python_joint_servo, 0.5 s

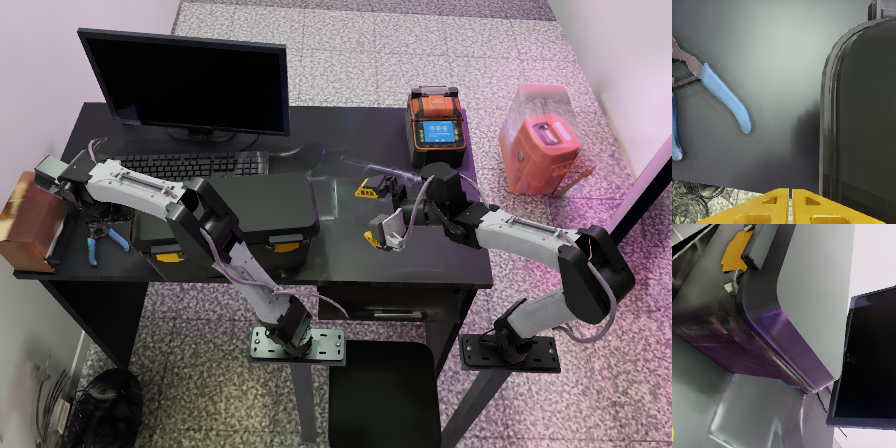R joints 43 73 41 5 -33 -82, 213 92 214, 18 91 -36, 45 25 86, 93. L joints 69 119 115 -73 23 55, 222 623 181, 43 6 -90, 20 -98 3, 0. Camera -464 132 1143, 57 2 -82, 4 -100 0
right.servo_j([0.745, 1.267, 0.723, 0.089, -0.569, -1.428])
right.gripper.move(0.093)
left.servo_j([1.198, 2.072, 2.001, -1.273, 0.403, 0.951])
left.gripper.move(0.000)

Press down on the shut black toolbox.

right.gripper.move(0.094)
left.servo_j([1.253, 2.093, 2.253, -1.493, 0.462, 1.026])
left.gripper.move(0.089)
